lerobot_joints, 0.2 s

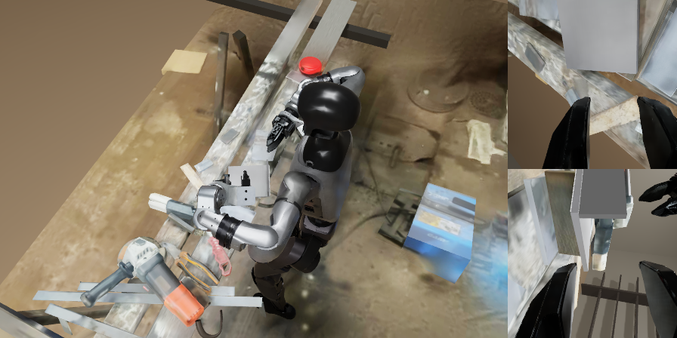R joints 0 -81 11 -36 -31 -40 -7, 151 -41 85, 17 96 -21, 0 22 98, 39. L joints -107 110 -96 -4 -37 -71 -74, 186 166 124, 9 -61 -79, -28 74 -61, 29. Camera -124 682 1101, 23 -51 -83, -91 -41 0
{"right_j1.pos": 0.3, "right_j2.pos": -81.3, "right_j3.pos": 10.9, "right_j4.pos": -36.3, "right_j5.pos": -30.7, "right_j6.pos": -39.8, "right_j7.pos": -6.8, "right_grip.pos": 48, "left_j1.pos": -107.2, "left_j2.pos": 110.3, "left_j3.pos": -96.0, "left_j4.pos": -3.6, "left_j5.pos": -37.2, "left_j6.pos": -70.5, "left_j7.pos": -73.9, "left_grip.pos": 36}

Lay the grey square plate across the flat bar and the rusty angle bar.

{"done": true}
